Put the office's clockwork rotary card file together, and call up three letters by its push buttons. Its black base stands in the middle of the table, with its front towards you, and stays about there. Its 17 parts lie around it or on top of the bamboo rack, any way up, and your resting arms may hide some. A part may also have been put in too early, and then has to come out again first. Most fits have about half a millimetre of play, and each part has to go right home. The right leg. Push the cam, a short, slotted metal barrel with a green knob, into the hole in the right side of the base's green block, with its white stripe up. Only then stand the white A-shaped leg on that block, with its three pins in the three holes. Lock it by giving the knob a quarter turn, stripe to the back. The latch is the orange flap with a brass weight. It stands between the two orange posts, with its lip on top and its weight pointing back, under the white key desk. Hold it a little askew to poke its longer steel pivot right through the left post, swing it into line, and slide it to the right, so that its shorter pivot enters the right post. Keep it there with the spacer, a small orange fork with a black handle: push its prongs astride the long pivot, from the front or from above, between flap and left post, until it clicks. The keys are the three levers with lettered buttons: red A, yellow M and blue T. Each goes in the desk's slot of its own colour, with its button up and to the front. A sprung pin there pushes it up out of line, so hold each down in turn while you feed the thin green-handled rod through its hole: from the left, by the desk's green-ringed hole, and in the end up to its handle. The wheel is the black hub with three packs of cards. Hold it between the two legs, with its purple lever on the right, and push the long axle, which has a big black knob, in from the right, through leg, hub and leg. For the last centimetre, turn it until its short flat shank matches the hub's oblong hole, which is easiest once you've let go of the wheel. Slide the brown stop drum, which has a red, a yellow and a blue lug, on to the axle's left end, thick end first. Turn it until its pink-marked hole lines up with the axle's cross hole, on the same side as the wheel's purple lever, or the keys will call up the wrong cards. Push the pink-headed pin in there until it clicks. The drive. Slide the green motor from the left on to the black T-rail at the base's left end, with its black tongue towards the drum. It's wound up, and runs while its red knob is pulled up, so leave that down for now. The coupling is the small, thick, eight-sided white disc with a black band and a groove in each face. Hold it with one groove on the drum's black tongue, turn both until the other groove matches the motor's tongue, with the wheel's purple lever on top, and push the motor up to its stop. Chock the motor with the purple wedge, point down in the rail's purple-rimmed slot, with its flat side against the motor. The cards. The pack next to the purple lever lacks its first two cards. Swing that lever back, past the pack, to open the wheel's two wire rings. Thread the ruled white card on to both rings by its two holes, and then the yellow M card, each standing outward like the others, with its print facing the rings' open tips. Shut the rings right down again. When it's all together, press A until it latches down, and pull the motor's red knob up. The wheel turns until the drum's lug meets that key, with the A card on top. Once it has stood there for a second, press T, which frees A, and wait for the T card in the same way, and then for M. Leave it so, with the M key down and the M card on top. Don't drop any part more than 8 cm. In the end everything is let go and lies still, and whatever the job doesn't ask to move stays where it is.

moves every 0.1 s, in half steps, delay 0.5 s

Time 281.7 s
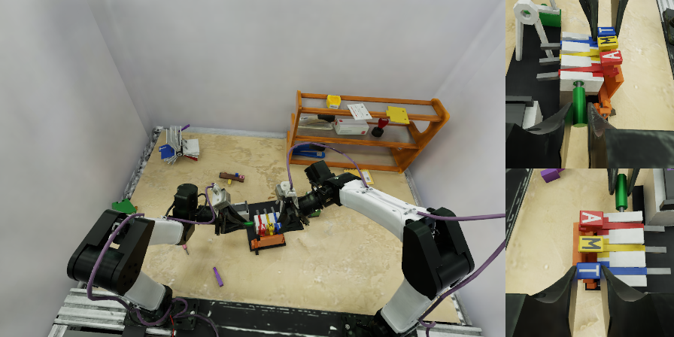C553 R518677330416549477482515597024 L496680336599514507509482402015

L521488506550496504490
L522486502555494506490
L520486500542494503490
L518486499528494502490
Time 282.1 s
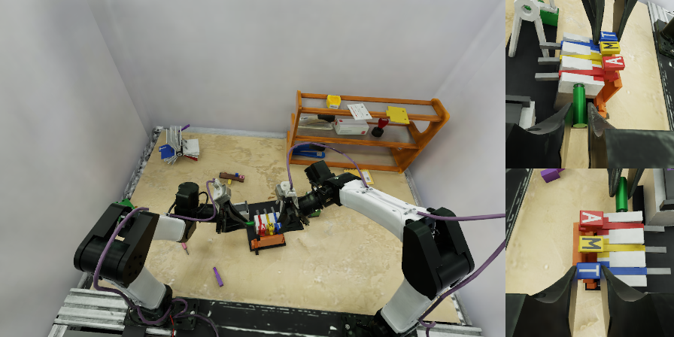C553 R518677330416549477482515597024 L496681336599513505509472404015

L514486501504494498490
L514486503490494495490
L513488507482494495490
L513490511473494494490
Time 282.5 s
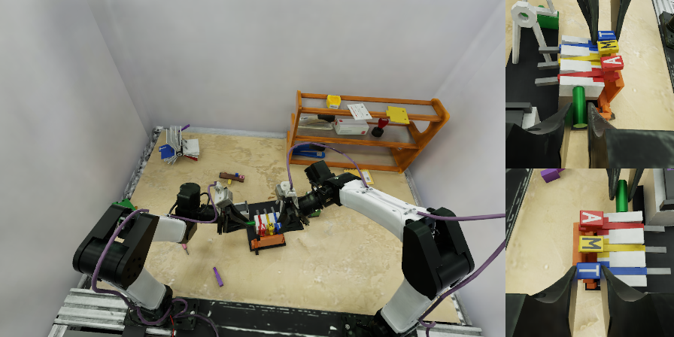C553 R518677330416549477482515597024 L497681336599514505508483402015

L513490513486496495490
L513492513498496496490
L515490509518496499490
L516488503530496502490
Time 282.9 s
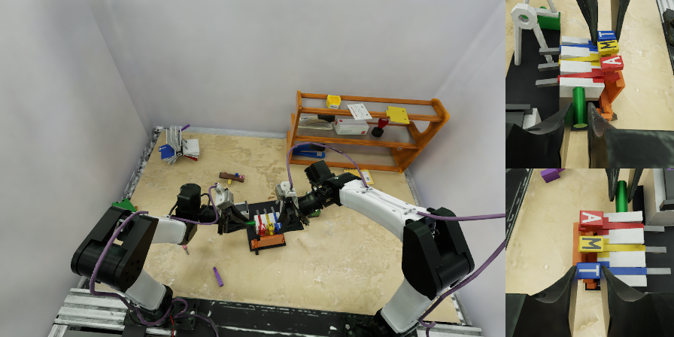C553 R518677330416549477482515597024 L498680336599514507509482402015

L516488505530496502490
L516488505528496500490
L516488505526496500490
L516488505524496500490
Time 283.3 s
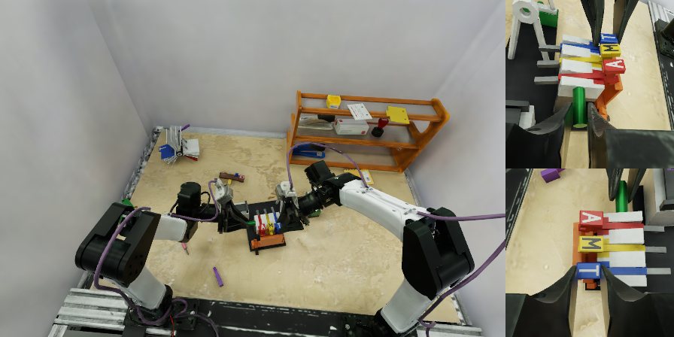C553 R518677330416549477482515597024 L498681337599513505509472404015

L516488505524496500490
L516488505524494500490
L516488505522494500490
L516488505522494500490
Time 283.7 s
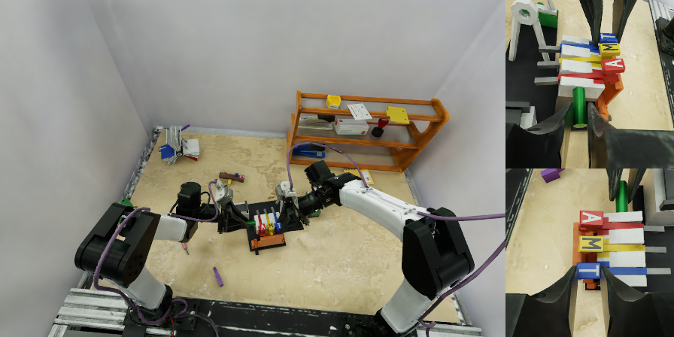C553 R518677330416549477482515597024 L498681337599513505508475404015

L516488505522494500490
L516488505522494500490
L516488505522494500490
L516488505522494500490
L516488505522494500490
R500500502500500498514 L508494503512498501490
R500500502500500498512 L500500500500500500490
R516492501500500498510 L500500500500500500522
R536486501498498498500 L502500500500500500522
R547480508500500498500 L488502495500502500520
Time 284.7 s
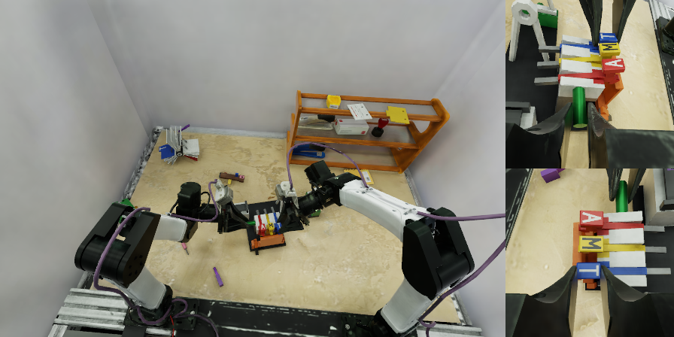C553 R518677330416549477482515597024 L498681337599513505508475403015

R549476512 L470522502495488508500
R543476515500504500500 L458540507489478513500
R529478514 L463546517487470517500
R519484509 L468550525485468517500
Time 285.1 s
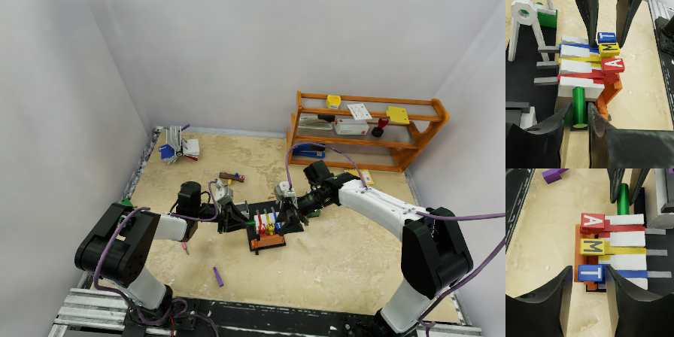C553 R518676330416549475480515597035 L498678335599510498500477403034

R511486507 L472552528483466519500
R509488509504502504500 L471550534485462519500
R507486512506502504500 L469546538487462519500
R507486512506502504500 L469546537487462519500
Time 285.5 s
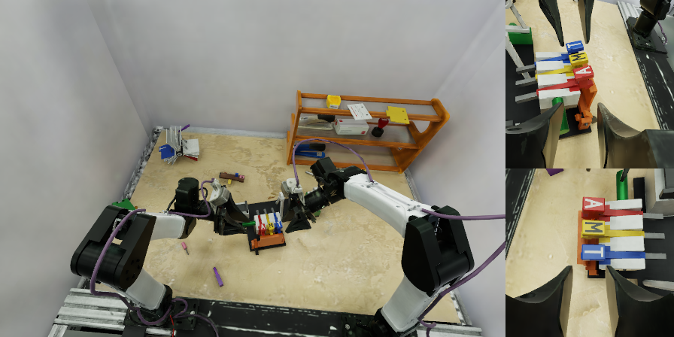C553 R524675331417550475481517597035 L496674331599505488489482402036

R507486510504502504500 L469548537487462519500
R503488508 L475552534485464519500
R500490504 L480554532486464521500
R498492500 L486554529486466521500
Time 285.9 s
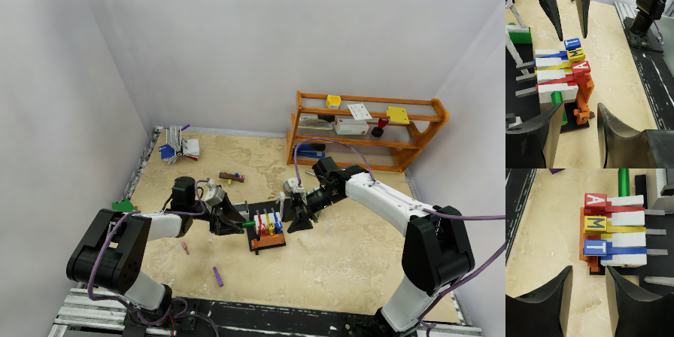C553 R524675331417550475481517597035 L494673331599505487489481402036

R498492498 L486556529486464521500
R498494498 L486556529486464521500
R498494498 L486556531486464521500
R498494498 L488556529486466521500
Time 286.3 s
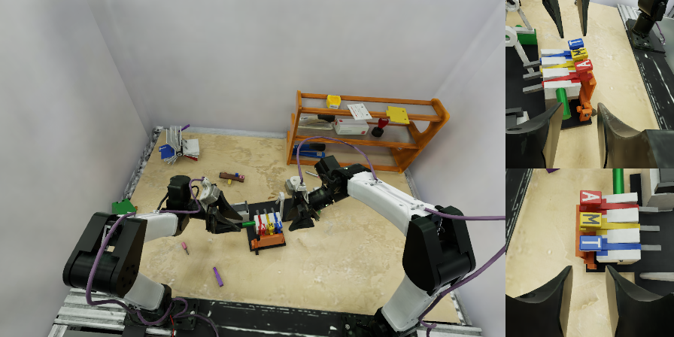C553 R525674333417550477482516597035 L491672332599504489490482402036

R500494498 L488552531488466521500
R500494498 L492542533491470519500
R500496498 L493532535497472516500
L495524535501478514500
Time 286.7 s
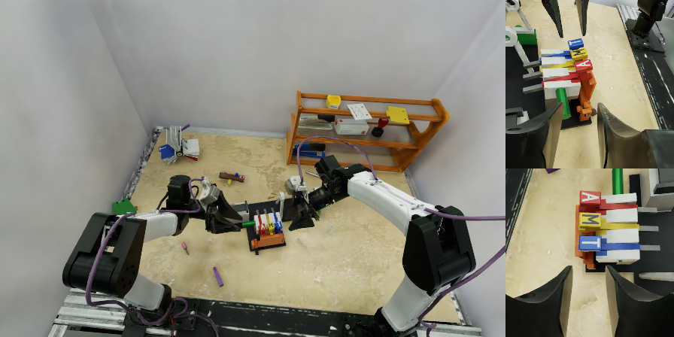C553 R525674333417550477482516597035 L491672332599504489490482402036

L496518532503480512500
L498512528503484510500
L498508522505488508500
L499504516504492504500
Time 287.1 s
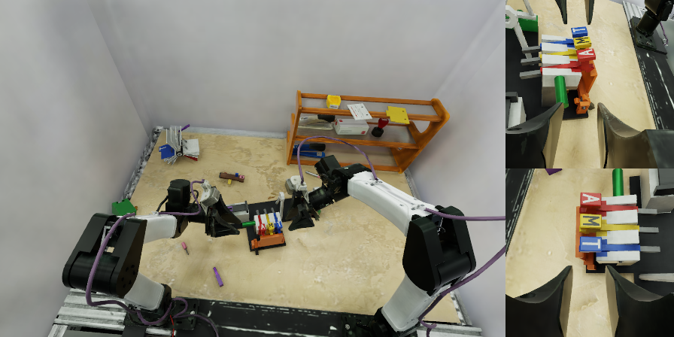C553 R525673333416549476482516597035 L490676332600507494496475403036

L501500510
L500498506
L502496502
hold
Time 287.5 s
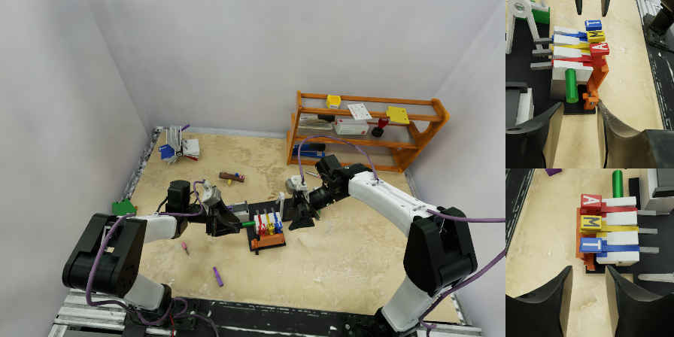C553 R525673332416549477482515597035 L490679334599512502505475403036

hold
L502500496
L500500496
L500502496
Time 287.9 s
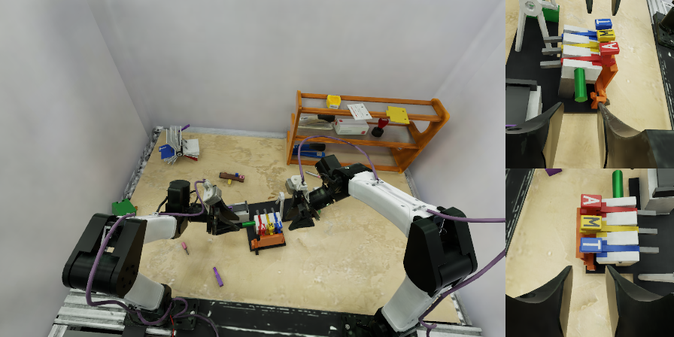C553 R525673332416549477482515597035 L490679336599513504508477403036

L500502496
L500502494
L500502494
L500502494
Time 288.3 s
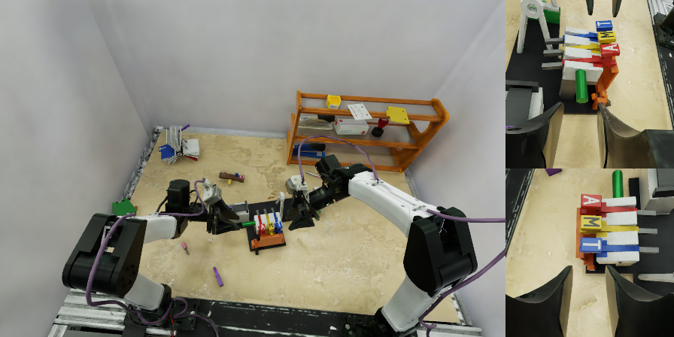C553 R525673332416549477482515597035 L490679336599513505508477403036

L500500496
L500500496
hold
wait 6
R514508475496502496526 L485498519498490506514
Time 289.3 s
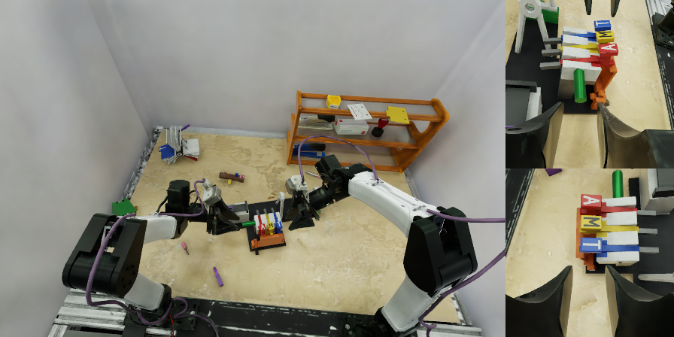C553 R525673332416549477482515597035 L490679336599513504507476403036

R528512450492506495526 L471498536497478510514
R537514435489508493519 L462494549497472514510
R539506459485516489500 L453484572501464518516
R537502491481524485500 L448478584506458520515
